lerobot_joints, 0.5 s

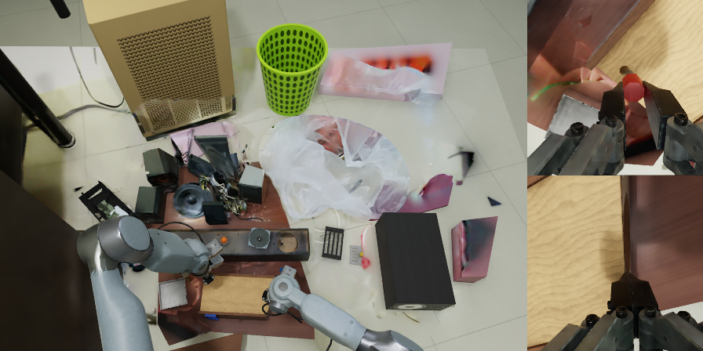R joints -38 66 -34 94 120 -11 75, 331 -16 89, 5 13 -99, -36 -92 -14, 0. L joints -38 -69 133 -93 -116 21 -3, 401 220 141, 0 0 -100, -73 -69 0, 16. Camera 74 -16 1528, 48 3 -88, 2 -100 -2
{"right_j1.pos": -38.4, "right_j2.pos": 65.5, "right_j3.pos": -34.1, "right_j4.pos": 93.6, "right_j5.pos": 119.6, "right_j6.pos": -10.7, "right_j7.pos": 75.0, "right_grip.pos": 0, "left_j1.pos": -37.7, "left_j2.pos": -69.2, "left_j3.pos": 132.9, "left_j4.pos": -93.0, "left_j5.pos": -115.5, "left_j6.pos": 21.2, "left_j7.pos": -2.9, "left_grip.pos": 15}

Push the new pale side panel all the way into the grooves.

{"right_j1.pos": -38.4, "right_j2.pos": 65.5, "right_j3.pos": -34.1, "right_j4.pos": 93.6, "right_j5.pos": 119.8, "right_j6.pos": -10.6, "right_j7.pos": 75.0, "right_grip.pos": 0, "left_j1.pos": -36.4, "left_j2.pos": -69.3, "left_j3.pos": 133.1, "left_j4.pos": -91.5, "left_j5.pos": -115.0, "left_j6.pos": 20.8, "left_j7.pos": -2.2, "left_grip.pos": 4}
